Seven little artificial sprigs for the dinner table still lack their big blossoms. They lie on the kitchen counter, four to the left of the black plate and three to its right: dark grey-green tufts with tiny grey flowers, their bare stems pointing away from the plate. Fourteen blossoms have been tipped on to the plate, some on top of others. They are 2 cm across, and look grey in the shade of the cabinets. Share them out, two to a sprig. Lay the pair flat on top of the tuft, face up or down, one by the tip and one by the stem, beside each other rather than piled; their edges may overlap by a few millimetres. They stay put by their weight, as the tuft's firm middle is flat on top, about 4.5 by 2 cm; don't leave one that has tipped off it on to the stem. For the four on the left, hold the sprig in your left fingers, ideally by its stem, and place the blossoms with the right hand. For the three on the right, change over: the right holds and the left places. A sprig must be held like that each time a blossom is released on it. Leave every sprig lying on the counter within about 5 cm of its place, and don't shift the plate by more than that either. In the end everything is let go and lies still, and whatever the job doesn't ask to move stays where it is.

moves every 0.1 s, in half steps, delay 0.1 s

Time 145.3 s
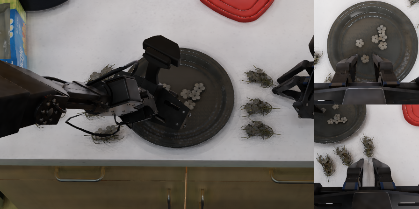C561 R552710377436567537550500586021 L496709368526583550585506447034

hold
hold
hold
L503496501501502502500
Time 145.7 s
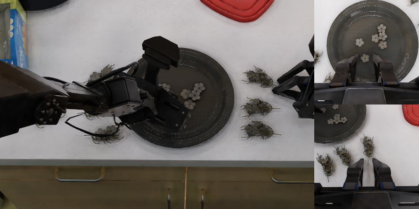C561 R552710377436567537550500586021 L496709368525583550585506447034

L500496500501504506500
L500494500503504510500
L500492500501504511500
L504492500499502507500
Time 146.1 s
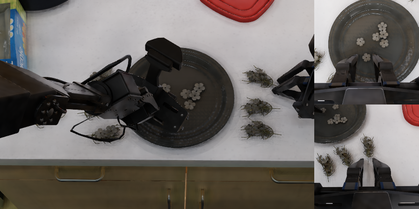C561 R552710377436567537550500586021 L495710368522584550581513443034

L505490502498500505500
L507486505497500504500
L509482509499502503500
L513480511498502501500
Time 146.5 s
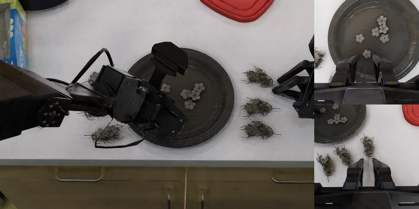C561 R552710377436567537550500586021 L493711367518586547578517440034

L512480510498502501500
L512480510497502499500
L512480510496504497500
L512480510495504496500
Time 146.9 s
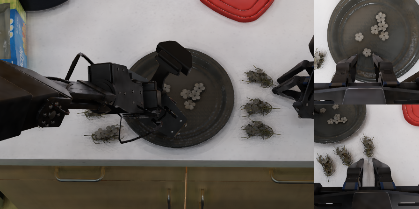C561 R552710377436567537550500586021 L493711366516589543574518435034

L511480512497502495500
L510478515498502492500
L507478517498504492500
L505478518497504490500
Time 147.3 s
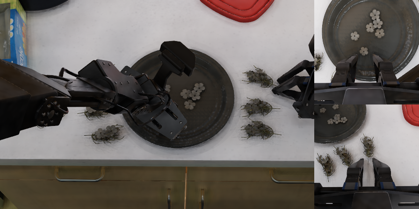C561 R552710377436567537550500586021 L494711364518591537570515430034

L505478518496502488500
L506478520498500488500
L506480520500500487500
L507480521502502486500
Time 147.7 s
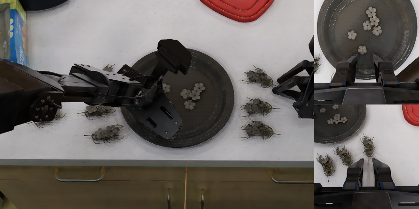C561 R552710377436567537550500586021 L494711363523592531566509426034

L508480523503504485500
L504484521503502485500
L504484521505502484500
L500486518506500486500
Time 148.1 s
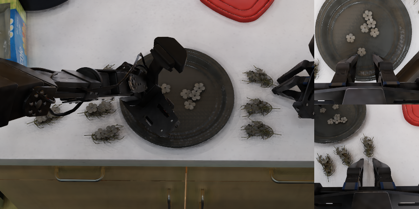C561 R552710377436567537550500586021 L495710364532590530561504421034

L497490515506498486500
L497494511507500487500
L497494511508500489500
L497498511509498491500
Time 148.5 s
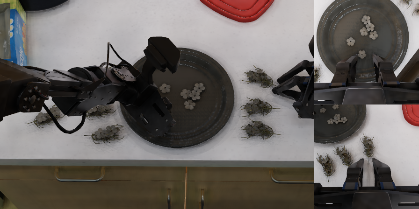C561 R552710377436567537550500586021 L496709365540586532558504418034

L497500508510498493500
L495506507504496495500
L493514504501494497500
L490522503
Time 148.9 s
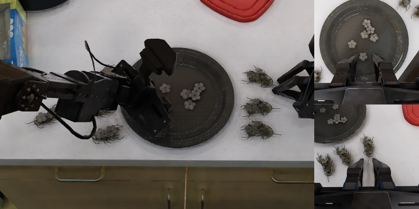C561 R552710377436567537550500586021 L496709366543583535557505418034

L492526502
L492520502
L494512505
L494510505
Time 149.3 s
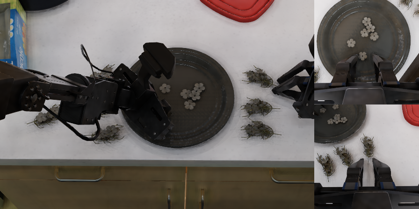C561 R552710377436567537550500586021 L496711366543583535558505419034

L493510504
L493510504
L493510504
L494508501
